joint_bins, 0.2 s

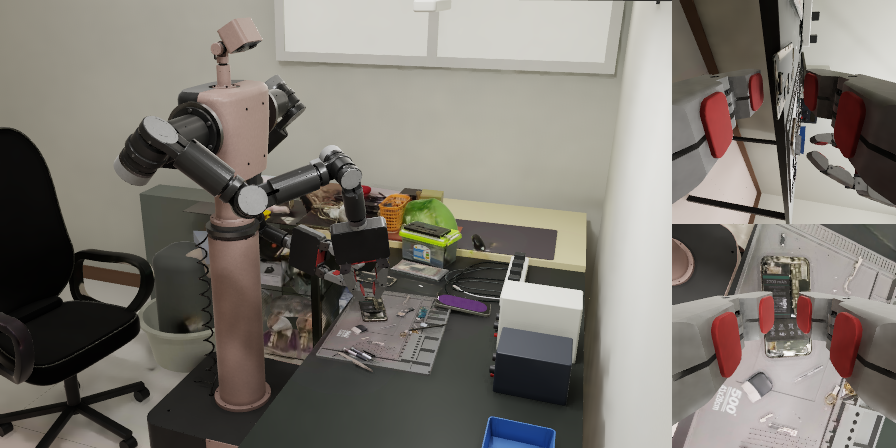R joints -41 104 -130 59 38 -88 112, 472 -95 55, 1 39 -92, 93 32 15, 30. L joints -44 -99 141 -79 -31 -50 -30, 367 134 4, 95 -24 -17, 16 -7 98, 49. Camera 945 -1681 868, -32 88 -34, 94 34 0

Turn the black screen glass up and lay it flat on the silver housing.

125 126 129 130 127 131 127 44 123 125 126 130 126 131 129 101
